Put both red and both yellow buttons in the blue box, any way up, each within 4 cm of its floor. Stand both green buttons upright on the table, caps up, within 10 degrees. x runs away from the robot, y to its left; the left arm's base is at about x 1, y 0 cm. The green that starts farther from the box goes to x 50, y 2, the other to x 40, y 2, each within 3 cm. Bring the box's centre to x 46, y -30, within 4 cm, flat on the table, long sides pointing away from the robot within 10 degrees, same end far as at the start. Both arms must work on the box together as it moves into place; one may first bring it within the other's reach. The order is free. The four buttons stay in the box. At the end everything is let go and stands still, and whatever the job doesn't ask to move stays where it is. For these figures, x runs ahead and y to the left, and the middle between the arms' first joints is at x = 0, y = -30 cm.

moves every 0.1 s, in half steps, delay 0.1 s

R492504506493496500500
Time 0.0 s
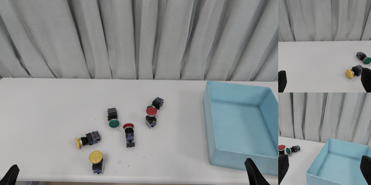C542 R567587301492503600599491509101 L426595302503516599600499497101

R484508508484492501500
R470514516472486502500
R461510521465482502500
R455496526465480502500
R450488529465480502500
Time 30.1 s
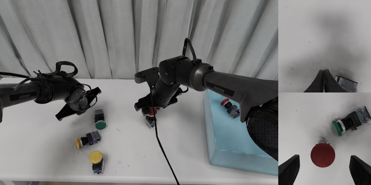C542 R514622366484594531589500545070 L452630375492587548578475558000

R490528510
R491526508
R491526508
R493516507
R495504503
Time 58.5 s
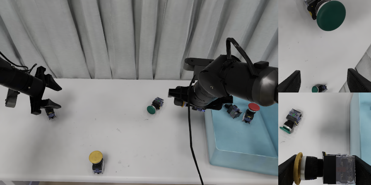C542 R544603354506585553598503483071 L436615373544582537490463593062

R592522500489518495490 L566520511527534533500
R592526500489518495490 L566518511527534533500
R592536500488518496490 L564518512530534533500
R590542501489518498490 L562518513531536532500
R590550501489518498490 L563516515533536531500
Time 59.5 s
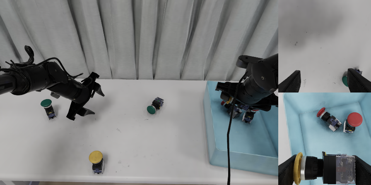C542 R581605356520585548590503457071 L470621372538583542551444565062

R548580506490518500490 L565524521537536530500
R538572503491518501490 L566520523539536529500
R533568502491518501490 L562516523541534528500
R532568500490518500490 L557508527544534526500
R532570500490518500490 L545500530546530525500
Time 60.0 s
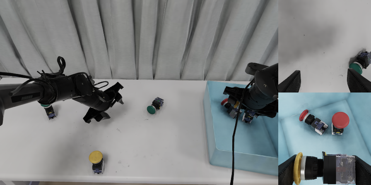C542 R587611356525586545585503447071 L483625370537581545571444543062

R530570499490520500490 L535500530546528525500
R530570499490520500490 L529500529544528526500
R529572497490520500490 L528500527544528526500
R529570497490520500490 L530498526547530526500
R529570497490518500490 L531494527548530525500
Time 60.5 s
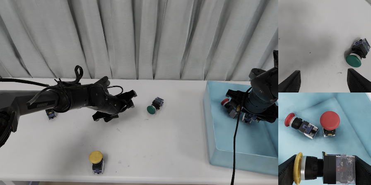C542 R592617357531586541577503436071 L492628371537577552585449515062

R528570495490518500490 L532492529548530525500
R527570496490518500490 L534492528550530524500
R524570496490516500490 L534490528550530524500
R524568496490514500490 L535488527552530523500
R524568496492512498490 L537486526552530523500
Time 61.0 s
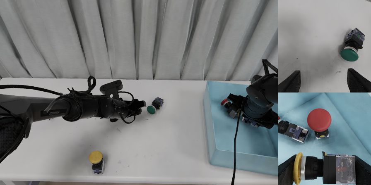C542 R595624357535586538570503429071 L497630371538572558591459491062

R522568497492510498490 L540482526552530520500
R519568497492508498490 L542480527554532519500
R517570493489506498490 L542478527553532517500
R517572489489504498490 L544476526554534516500
R515572487489504498490 L547476523553534515500
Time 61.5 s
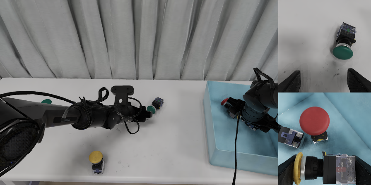C542 R598630359536585537567504426071 L503634373541564565591477466062

R514562485489504498490 L539470522544526509500
R512554482486504497490 L541468521542524505500
R511546478486502497490 L540464524543522502500
R511542478486502497490 L543460524543522502500
R511542478486502497490 L539456522538518499500
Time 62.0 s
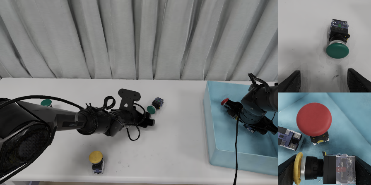C542 R598633360536585538567504426071 L506637374544560567588489453062

R511542478486504497530 L537454523537516497500
R511534480489504498530 L537454526538516496500
R509522484492504498524 L539454529539518497500
R505512489494502499505 L538454527539518497500
R503506493 L533450524535516495500
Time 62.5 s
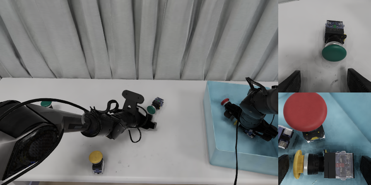C542 R599637359537586534567501425100 L508639376545557569586494449062

R503504493 L531448520533512495500
R501502494 L528446517529510493500
L527444518529510493500
L526446516528510491500
L526444516528510491500
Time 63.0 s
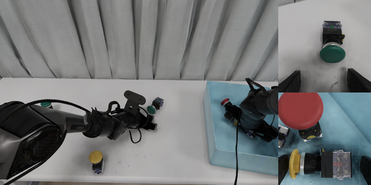C542 R599638358538587533566500425100 L509639376546555569584497446062

L525450515523508491500
L518460512519506492500
L513470508514504493500
L506480505509502496500
L502488503
